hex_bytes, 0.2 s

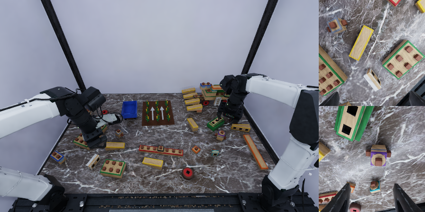R 320 533 506, -2 100 9, 88 6 -48, 51. L -257 497 378, 11 98 16, 55 8 -83, 87. Camera 660, -1 65 76, 100 1 0

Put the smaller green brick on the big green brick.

74585A68F8A08F75BB74383D93A89E76575DB0D143
